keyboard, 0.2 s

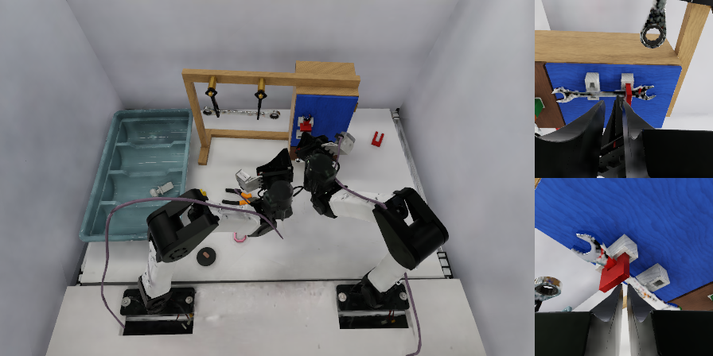R 128 716 603, 10 -4 99, 72 69 -4, 5. L 56 729 538, -15 0 99, -3 -100 -1, 20. Camera 942, 1 85 53, 100 -1 0

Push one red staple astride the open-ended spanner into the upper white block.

R> w1 L> x1
